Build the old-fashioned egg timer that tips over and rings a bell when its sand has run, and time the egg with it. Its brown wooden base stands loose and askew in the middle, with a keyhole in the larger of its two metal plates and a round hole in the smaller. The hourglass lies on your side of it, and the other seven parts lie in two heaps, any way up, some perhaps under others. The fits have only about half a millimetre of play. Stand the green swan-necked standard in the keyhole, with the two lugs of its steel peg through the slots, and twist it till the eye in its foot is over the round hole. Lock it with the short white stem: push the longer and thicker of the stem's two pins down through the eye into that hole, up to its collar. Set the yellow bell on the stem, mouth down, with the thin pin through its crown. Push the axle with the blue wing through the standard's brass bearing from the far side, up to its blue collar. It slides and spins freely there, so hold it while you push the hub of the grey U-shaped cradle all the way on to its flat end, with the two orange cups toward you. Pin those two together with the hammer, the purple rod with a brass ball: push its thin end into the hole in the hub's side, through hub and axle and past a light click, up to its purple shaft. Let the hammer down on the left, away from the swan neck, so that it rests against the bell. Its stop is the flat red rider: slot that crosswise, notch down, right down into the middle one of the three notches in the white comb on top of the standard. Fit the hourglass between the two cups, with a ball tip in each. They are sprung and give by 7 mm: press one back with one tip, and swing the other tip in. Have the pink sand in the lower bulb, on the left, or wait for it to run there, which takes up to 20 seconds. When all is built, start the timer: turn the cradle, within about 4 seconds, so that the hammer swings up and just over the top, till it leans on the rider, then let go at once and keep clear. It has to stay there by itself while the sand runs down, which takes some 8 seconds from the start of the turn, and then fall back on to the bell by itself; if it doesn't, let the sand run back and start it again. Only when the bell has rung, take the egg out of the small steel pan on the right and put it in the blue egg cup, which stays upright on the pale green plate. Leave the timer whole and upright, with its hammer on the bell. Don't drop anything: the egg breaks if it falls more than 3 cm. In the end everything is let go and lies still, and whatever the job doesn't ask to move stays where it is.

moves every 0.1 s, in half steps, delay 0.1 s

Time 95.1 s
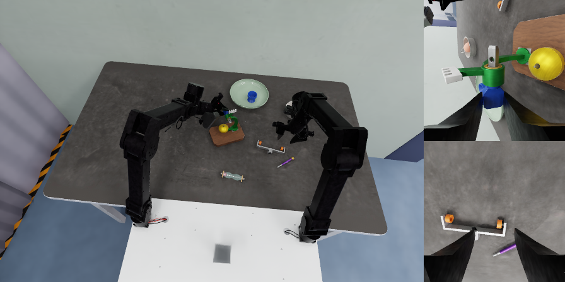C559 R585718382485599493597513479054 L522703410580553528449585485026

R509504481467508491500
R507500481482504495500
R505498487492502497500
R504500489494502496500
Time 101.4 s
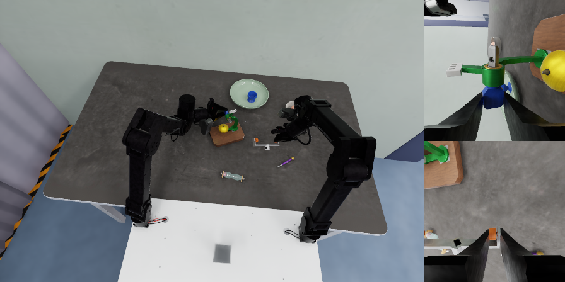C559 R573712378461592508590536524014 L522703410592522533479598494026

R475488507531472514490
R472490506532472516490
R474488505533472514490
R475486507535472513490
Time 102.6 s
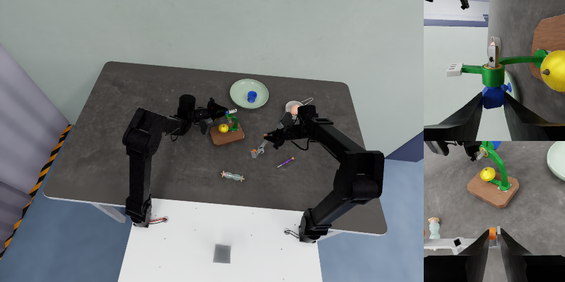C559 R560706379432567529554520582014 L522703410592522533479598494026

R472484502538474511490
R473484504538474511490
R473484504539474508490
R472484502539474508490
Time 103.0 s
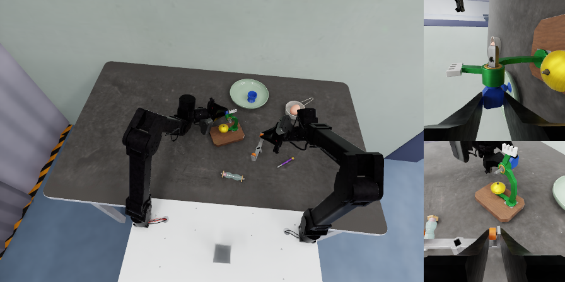C559 R556704380424556532540503592014 L522703410592522533479598494026

R472484502539474508490
R474484501539474508490
R473486499538476507490
R473488499536476507490
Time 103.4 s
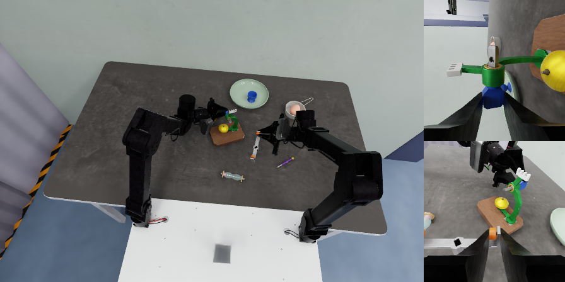C559 R552701380417545532526481595014 L522703410592522533479598494026

R473488499538476507490
R475488498538476507490
R475486498539478508490
R477488497539478508490
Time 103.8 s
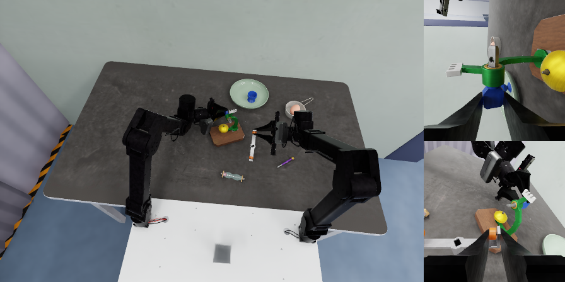C559 R548699381411535529514460591014 L522703410592522533479598494026

R477488497538478507490
R476488496538478507490
R474488497538478507490
R476490496538480507490
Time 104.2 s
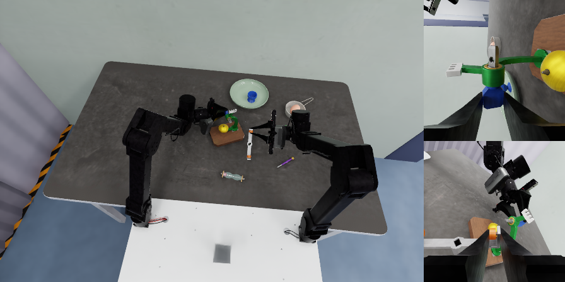C559 R544696381406524524505439579014 L522703410592522533479598494026

R477490497540480506490
R477488497540480506490
R479488497538480507490
R477486497541480508490
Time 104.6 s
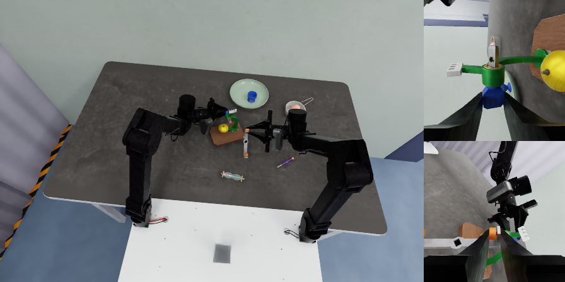C559 R539695381403516517498422563014 L522703410592522533479598494026

R477488497541482508490
R477488497540482506490
R479486498540482506490
R479488497540482506490
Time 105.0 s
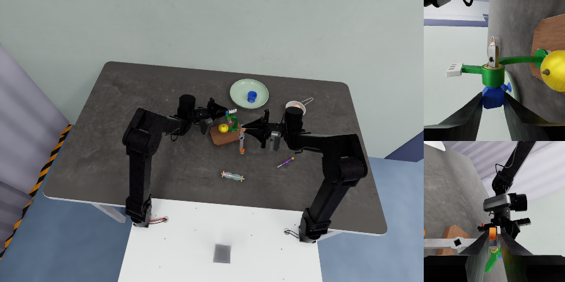C559 R535692381401508509496409540014 L522703410592522533479598494026

R479490497540482506490
R479490497539482508490
R478492501536484507490
R479492503534486506490
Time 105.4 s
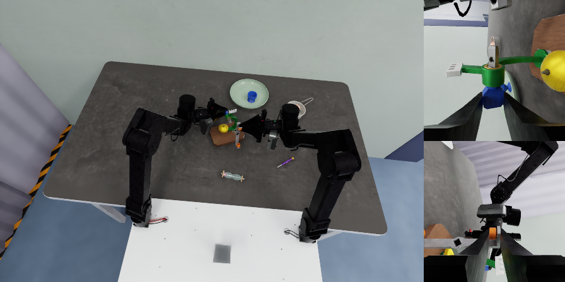C559 R532690381400503498497401516014 L522703410592522533479598494026

R487496501521492503490
R491500504510496502490
R492502510504498500490
R491502513504498500490
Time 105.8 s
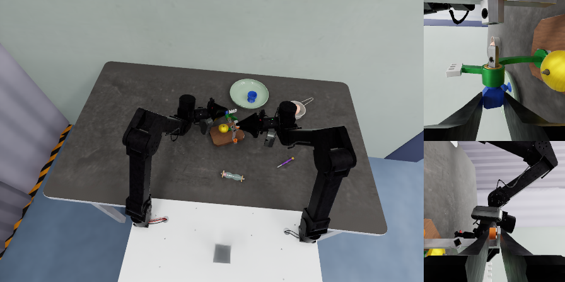C559 R529688382400501493499400502014 L522703410592522533479598494026

R491504513503498501490
R492506510503498501490
R494504505
R496504502
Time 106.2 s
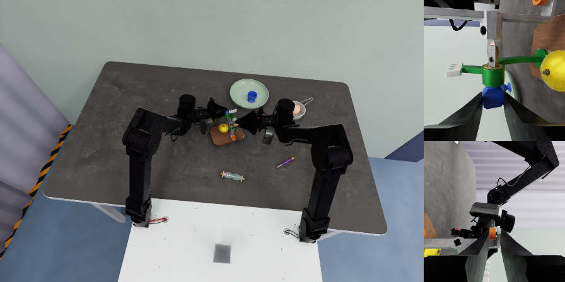C559 R528688384400500492500400498014 L522703410592522533479598494026

R498506501
R498506501
R498504501
R498504501
R498504501
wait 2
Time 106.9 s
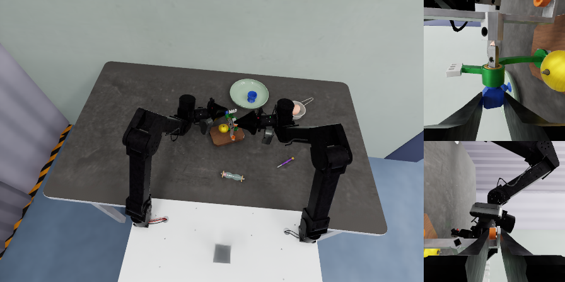C559 R528689384400500492500400498014 L522703410592522533479598494026

hold
R502502504
R503502505
R503502505
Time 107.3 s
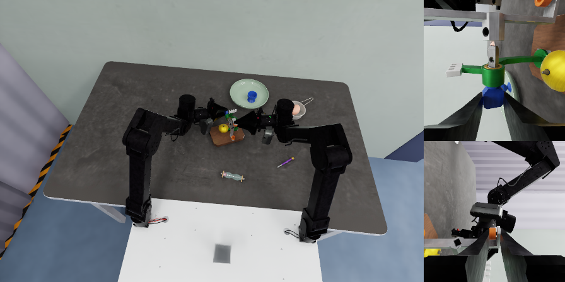C559 R528689384400500492500400499014 L522703410592522533479598494026

R503500503
R502500504
R501500506
R500500509
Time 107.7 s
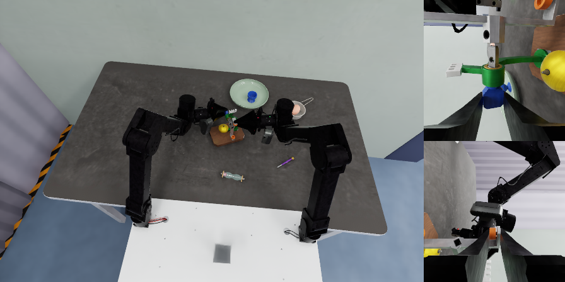C559 R528689385400500492500400498014 L522703410592522533479598494026

R500500509
R499500507
R499500507
R500500504
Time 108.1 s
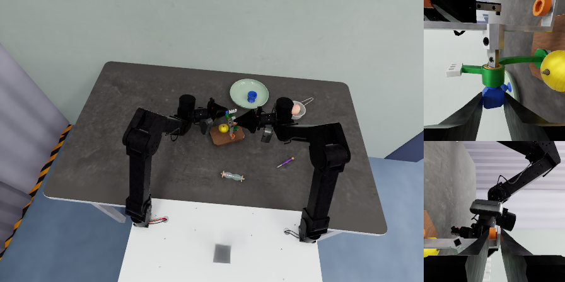C559 R527689386400500492500400499014 L522703410592522533479598494026

hold
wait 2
R498500505
R498500510
R496500511
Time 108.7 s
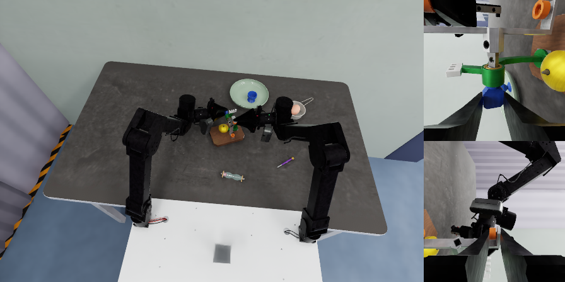C559 R527689387400500492500400499014 L522703410592522533479598494026

R494500511500502500490
R495498513
R493498514
R496500515500504500490
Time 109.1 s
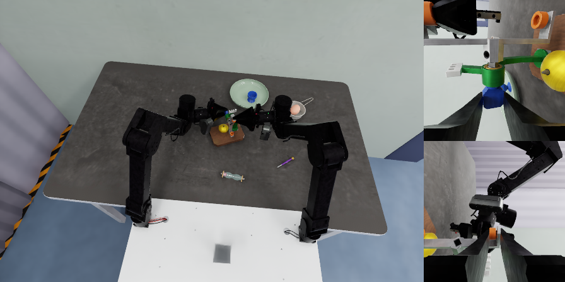C559 R526689389400500492500400499014 L522703410592522533479598494026

R499500516500506500490
R500500513
R500500509
R500500509
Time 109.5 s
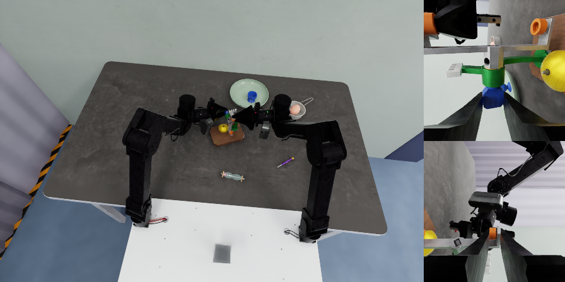C559 R526689391400500493500400500014 L522703410592522533479598494026

R500500509
R501500506
R501500506
R502500508
R501500506
R501500506
R501500506
R501500506
R501500506
R501500506
R501500506
R500500504
R500500504
R500500504
R500500504
R502500504
R502500504
R502500504
R502500504
R502500504
hold
R502500504
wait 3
R502500504502502499516
R502500504502502499516
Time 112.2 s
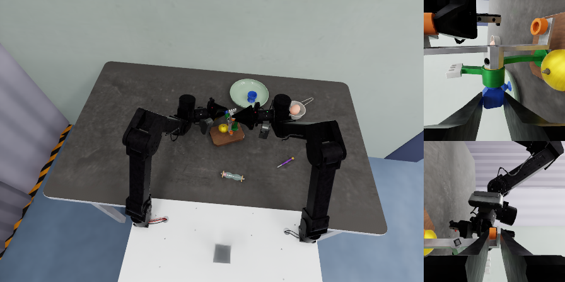C559 R526689391400500494500400499015 L522703410592522534479598494026

R500502500497500499512
R497500484496492500500
R497500484496492500500
R498498486496492502500
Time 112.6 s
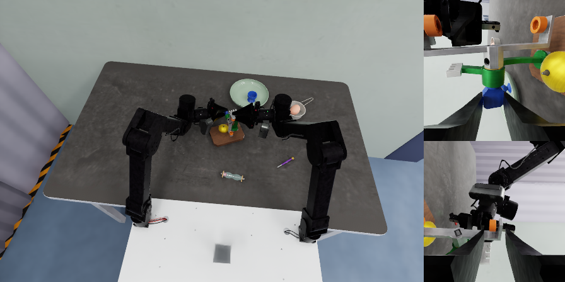C559 R526689394400501499499400498028 L522703409592522532479598494026

R498498486498492501500
R520500486498492501500
R542504487494492501500 L497500503
R550504490488498499500 L497500503501498502514
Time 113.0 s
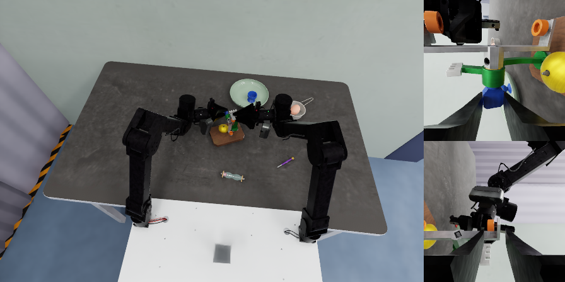C559 R528689393400501497499400499029 L522703409592522532479598494026

R544504491481502498500 L497500503501498502514
R529506487472504497515 L482496499500498500511
R525510486465508496515 L462486504504494498500
R520510486459510497508 L453480502507496497500
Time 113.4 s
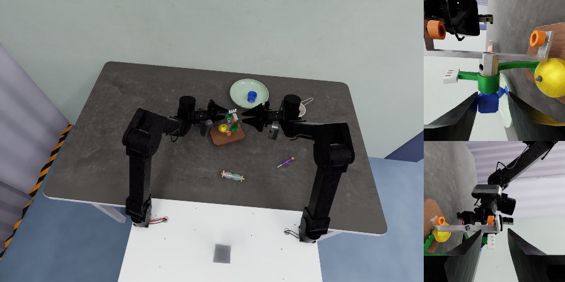C559 R536690392400502500498401512039 L521704408592523531478597492039

R519510489456512496500 L454478497512498497500
R520510491457512498500 L455478494517500494500
R520510491457514498500 L455474494520502491500
R520510491457514498500 L470478501474494477500
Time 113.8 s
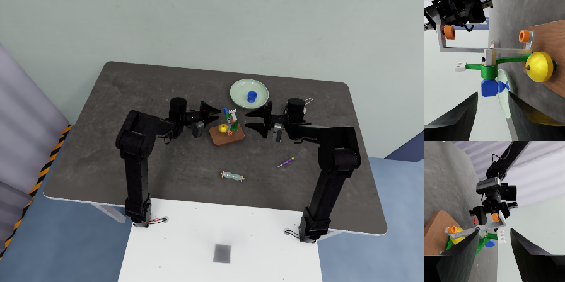C559 R540692390400506507497407536043 L514702405593519531481598497039

R520510491457514498500 L485482507425486466500
R520512491455514499500 L495488509394480461500
R519512489455514499500 L493490510384478459500
R519510489455514499500 L493492510381478458500
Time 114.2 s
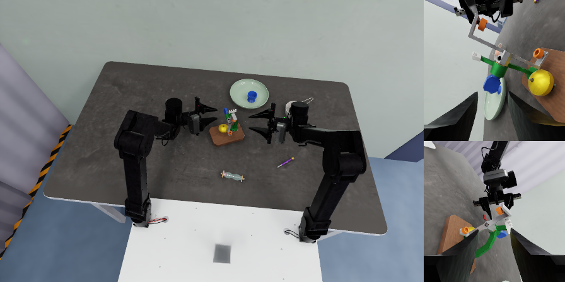C559 R543694389402511515500420560043 L512701404594515530501588452039

R519510489458516500500 L493490510382478460500
R519510489458516500500 L493490510384478459500
R520510491458516500500 L492492510382476460500
R522510490456516500500 L492490510384476459500
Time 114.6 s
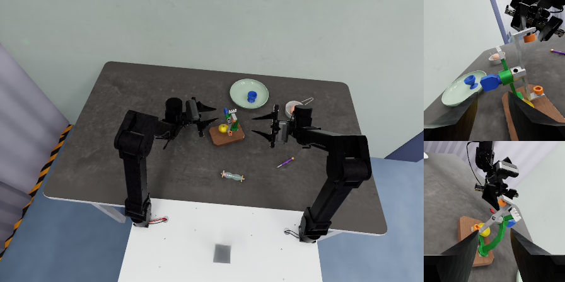C559 R547696387404518522506438578043 L512701404594515530525528407039

R521512488457516502500 L492490512384476459500
R519510489459516501500 L492488512384476459500
R519508489459516501500 L492488512384476459500
R519508489459518501500 L492490512384476459500
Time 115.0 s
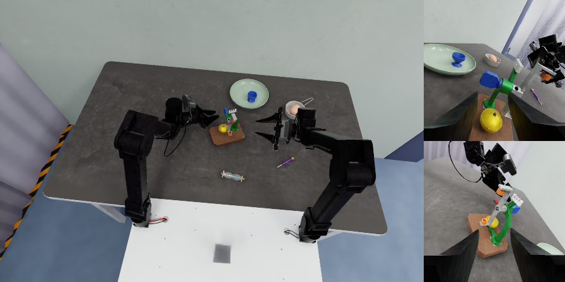C559 R551698386407525527515460590043 L512701404594516530534451420039

R519510489459518501500 L491490515386476458500
R519510489459518501500 L491490515386476458500
R519508489460518503500 L491490515386476458500
R517506490464518503500 L501492517431486470500
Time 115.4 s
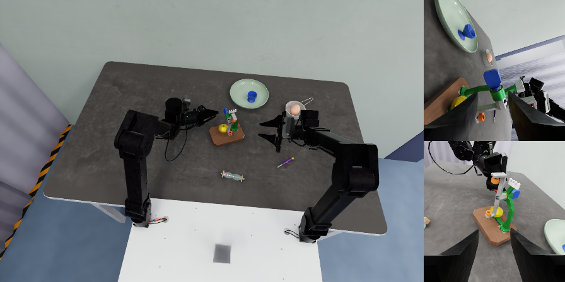C559 R555700384411533530527484595043 L512701404594516530522404483039

R514504491470516503500 L509496520475494483500
R512504492474512501500 L514494520500496491500
R506500495486506502500 L509490516508496494500
R505498497488506503500 L506490517509496496500
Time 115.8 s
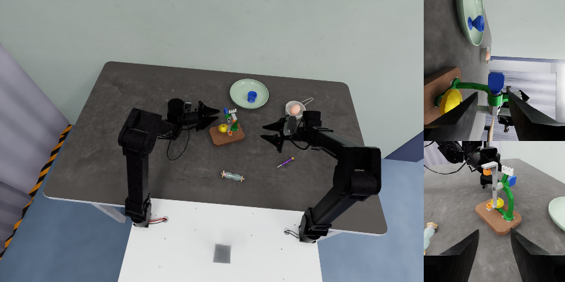C559 R557702382414540532536502593043 L514703405595514529512401506039

R506494499490506502500 L505492520509496496500
R508496498487508501500 L507494519508496494500
R508496498486508502500 L508494518508496494500
R506496499487508501500 L508492518509496496500
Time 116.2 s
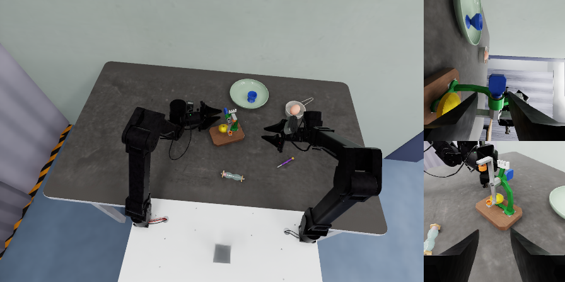C559 R559703382416543532540511591043 L516704406595511528510401506039

R504494500495504503500 L501488517509494496500
R501492502 L496488515508494498500
R499490503 L493488514508494498500
R498490501 L493490514508494498500
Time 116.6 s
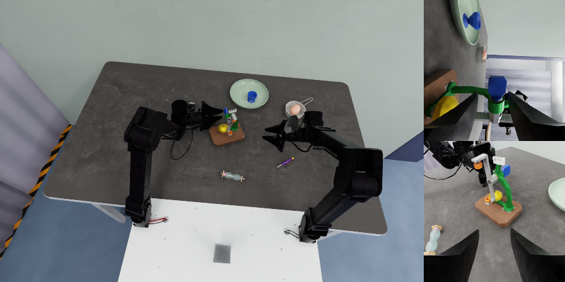C559 R560703381417545533543515589043 L518704406596509528508400505039

R498490501 L493490514508494498500
R498492501 L493492514506494499500
R498494501 L494494511504496500500
R498496501 L496494506
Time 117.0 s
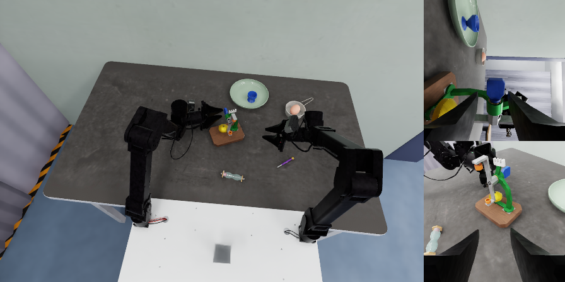C559 R559703381416544533543515589043 L517703407595508529508400503039

L497498503
hold
R507502497485508500500
R516508492471516500500
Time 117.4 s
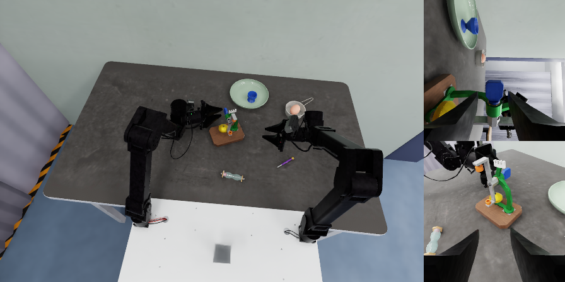C559 R559702381416543533543516589043 L517703408595508530508400502039

R523514492462522498500
R523518492459522497500
R522516490459524497500
R524516489461524496500
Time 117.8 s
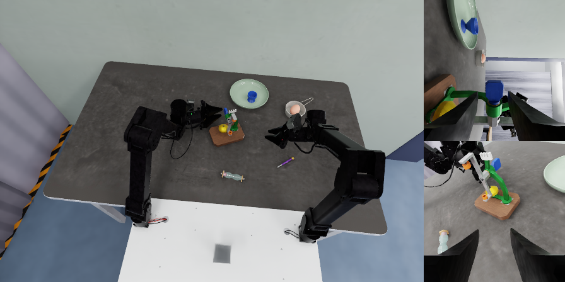C559 R563703380420550532553534578043 L517703408595508530508400502039

R524516489461524496500
R524516489462524498500
R524518489462524498500
R524518489461526496500
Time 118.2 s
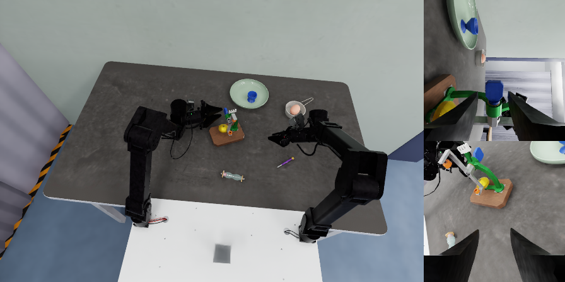C559 R567705378425558531563550560043 L517703408595508530508400502039

R524518489460526494500
R523518487461526496500
R523518487461526496500
R523518487460526494500
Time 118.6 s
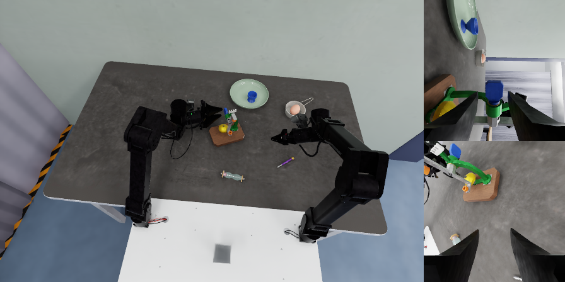C559 R571707377430566528571560536043 L517703408595508530508400502039

R525518488462526493500
R525518486462526493500
R525520486462526493500
R524518485462526493500
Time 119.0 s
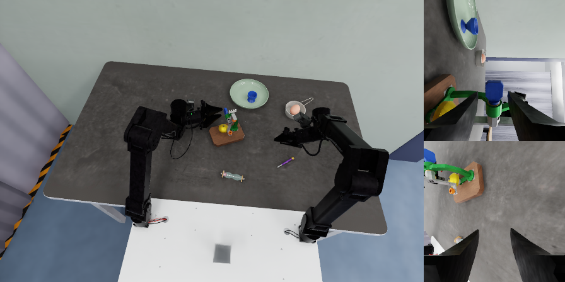C559 R574709375436574522577564509043 L517703408595508530508400502039

R526518484462526493500
R526518484462526493500
R526518484461526492500
R526518484463526491500
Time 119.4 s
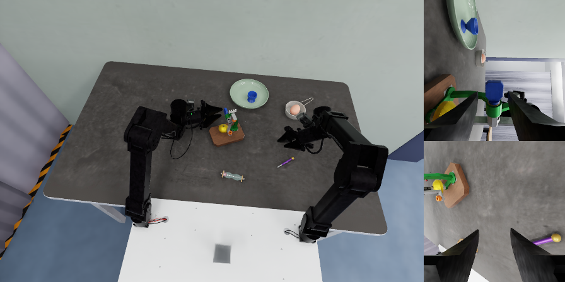C559 R578711374441579515578561483043 L517703408595508530508400502039

R526516484463528491500
R525516482462528489500
R525516482462526489500
R527518481462526489500
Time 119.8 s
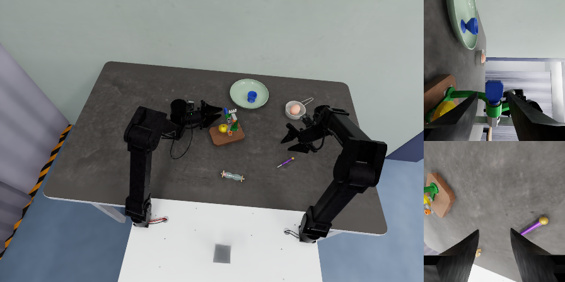C559 R582713372447584507575551458043 L517703408595508530508400502039

R528518480461528487500
R526516479461528487500
R526516479461526487500
R528516478463526486500
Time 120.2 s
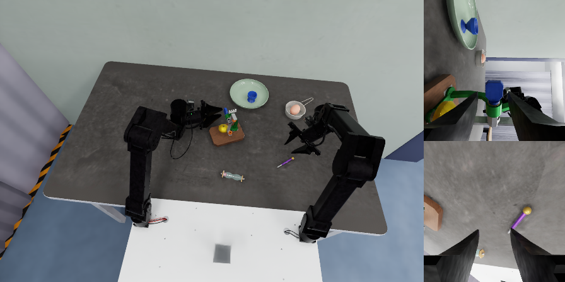C559 R586715371452588497568535436043 L517703408595508530508400502039

R527516477465524485500
R523512478467520486500
R518512481473518488500
R518510481473516490500
